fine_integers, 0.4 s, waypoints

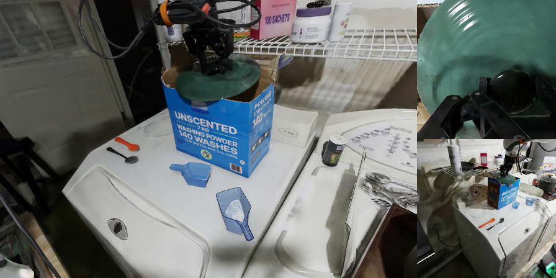R 644 -151 282, 22 -1 -98, -6 100 -2, 55. Camera 198 -513 442, 60 56 -57, 63 -77 -9
64422,-15148,28194,-868,29222,-203,5518

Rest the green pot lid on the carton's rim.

64021,-14964,27985,-1127,29029,-279,7864
